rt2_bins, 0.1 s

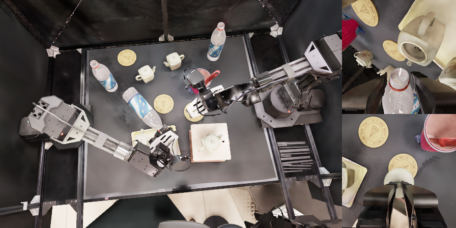R -7 -96 171, 30 16 -94, 49 -87 1, 6. L -78 58 114, 72 -8 -69, -44 72 -54, 35. Camera -273 28 933, 30 -2 -95, -10 -100 -1

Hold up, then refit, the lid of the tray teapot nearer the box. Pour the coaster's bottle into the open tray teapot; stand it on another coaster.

0 128 128 128 128 128 128 255 128 128 128 128 128 128 255
